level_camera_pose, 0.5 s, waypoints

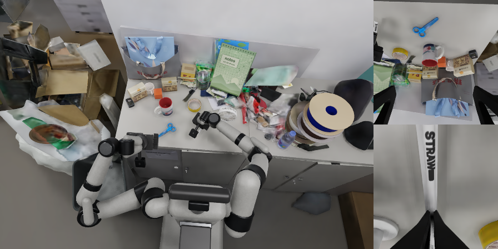R 89 1226 624, 10 98 16, -82 -1 58, 4. L -193 953 422, 5 83 56, -100 2 7, 89. Camera 1270, -1 89 46, 100 1 0
R522807406510598516418499558004 L452738355505583556400502507089

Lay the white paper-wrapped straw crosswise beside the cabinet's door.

R522804406511598516418500558000
